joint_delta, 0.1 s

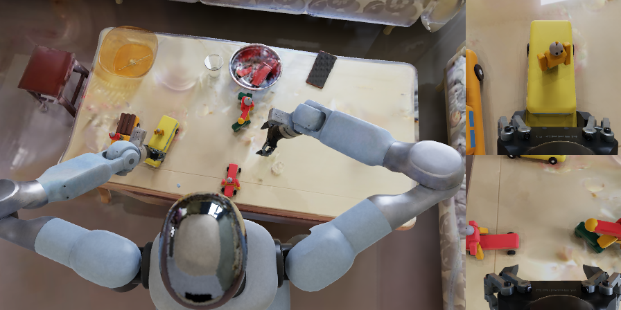R joints 53 33 -103 109 62 -29 -30, 424 -145 134, 10 42 -90, 97 -22 0, 96. L joints -18 -21 82 -112 -100 31 -29, 436 247 18, 37 -15 -92, -40 -92 -1, 71. Camera -12 -42 1298, 31 -1 -95, -2 -100 0

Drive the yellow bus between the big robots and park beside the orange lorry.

R501500499500500500500501 L510502496482461479456496
